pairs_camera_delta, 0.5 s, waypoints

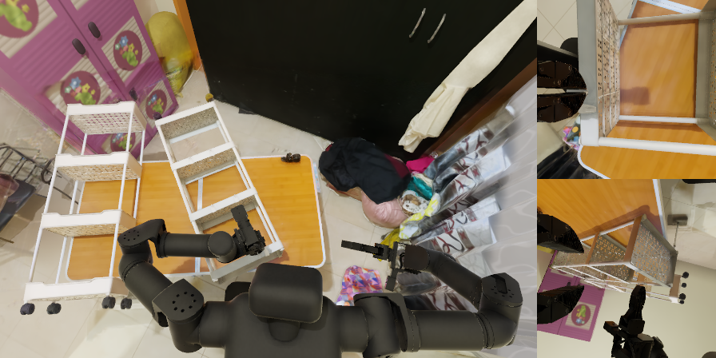R 292 251 1132, -93 -15 34, -30 -24 -92, 46. L -47 282 1155, 8 44 90, 91 -41 12, 3. Camera 1427, 1 -39 -92

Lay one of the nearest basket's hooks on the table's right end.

R: position x=+0 y=+0 z=+0 rotation rx=+0.0 ry=+0.0 rz=+0.1 grip=+1 | L: position x=+125 y=-97 z=+60 rotation rx=+5.0 ry=+3.9 rz=-1.7 grip=-3
